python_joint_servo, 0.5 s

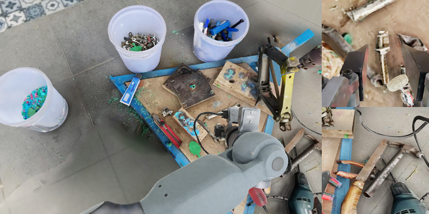R joints -90 65 21 116 22 -26 8, 433 -205 214, 82 15 -55, 18 -98 0, 101. L joints 47 -89 -1 -72 -66 27 -69, 513 95 60, 37 20 -90, 48 -88 0, 31. Camera 257 171 752, 27 19 -94, 55 -84 -1
right.servo_j([-1.564, 1.129, 0.375, 2.025, 0.381, -0.451, 0.136])
right.gripper.move(0.101)
left.servo_j([0.829, -1.560, -0.011, -1.261, -1.145, 0.464, -1.211])
left.gripper.move(0.031)

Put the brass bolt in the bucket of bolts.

left.servo_j([0.782, -1.533, 0.077, -1.133, -1.201, 0.338, -1.156])
left.gripper.move(0.030)
